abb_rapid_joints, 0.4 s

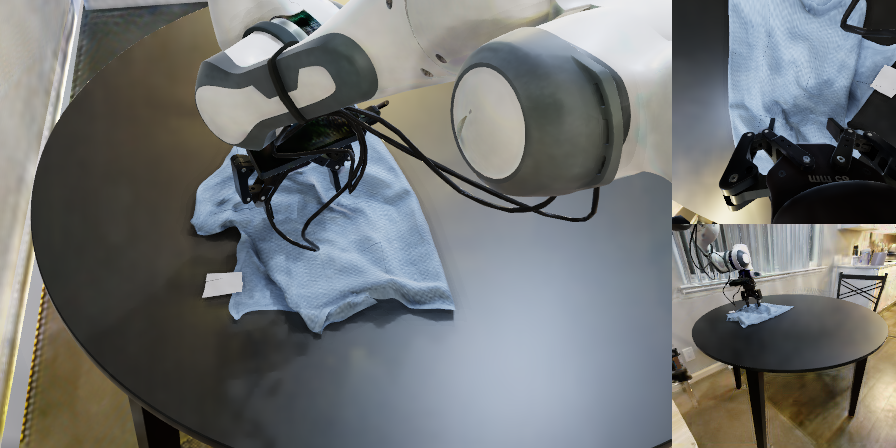R joints 18 63 10 -62 -21 122 21, 704 267 40, 2 -17 -98, -24 96 -17, 88. Camera -151 362 806, 72 -11 -68, -16 -99 0
MoveAbsJ [17.7,63.2,9.6,-62.4,-20.8,121.8,20.6], vmax, fine, tool0;
g_MoveTo 88.0;

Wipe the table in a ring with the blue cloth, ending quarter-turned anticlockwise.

MoveAbsJ [17.7,60.3,9.6,-70.0,-21.6,126.9,23.1], vmax, fine, tool0;
g_MoveTo 88.4;
